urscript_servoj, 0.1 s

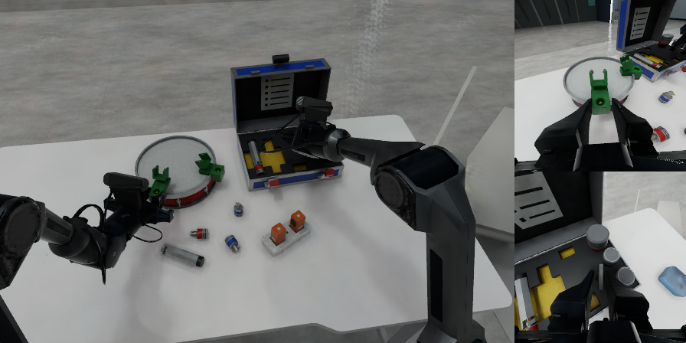R joints 23 122 -85 -55 38 85, 512 -203 87, 62 -27 -74, -40 -92 -1, 16. L joints -17 106 -29 4 -47 -1, 388 182 84, 85 -29 -44, -32 -95 0, 32. Camera -107 13 723, 65 -8 -76, -10 -99 2
servoj([0.3972, 2.1233, -1.4767, -0.9534, 0.6685, 1.4867]) # right
rq_move(215) # right
servoj([-0.3029, 1.8427, -0.5024, 0.0708, -0.8281, -0.0188]) # left
rq_move(174) # left

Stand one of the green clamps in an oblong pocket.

servoj([-0.3018, 1.7920, -0.5079, 0.0760, -0.7964, -0.0242]) # left
rq_move(255) # left
